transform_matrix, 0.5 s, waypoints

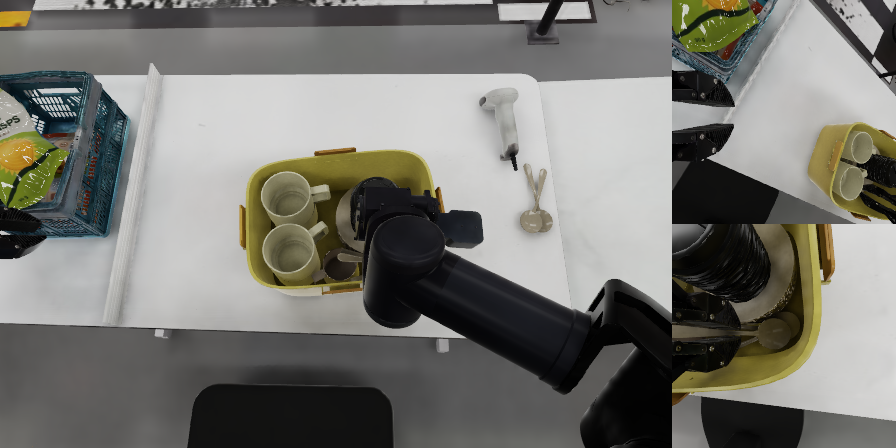R 351 -237 84, 1 8 -100, -100 3 0, 8. L 361 295 242, 24 -44 -87, -88 -47 0, 21. Camera 141 -202 845, 35 5 -94, -1 -100 -5
right matrix: -0.032 -0.999 0.007 0.351 -0.996 0.033 0.084 -0.237 -0.084 -0.005 -0.996 0.084; gripper: 0.008
left matrix: 0.409 -0.881 0.237 0.361 -0.763 -0.473 -0.440 0.295 0.500 -0.001 -0.866 0.242; gripper: 0.021

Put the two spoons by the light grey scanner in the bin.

right matrix: -0.038 -0.999 0.008 0.351 -0.996 0.038 0.082 -0.237 -0.082 -0.005 -0.997 0.082; gripper: 0.023
left matrix: 0.410 -0.881 0.238 0.361 -0.763 -0.474 -0.439 0.295 0.500 -0.002 -0.866 0.242
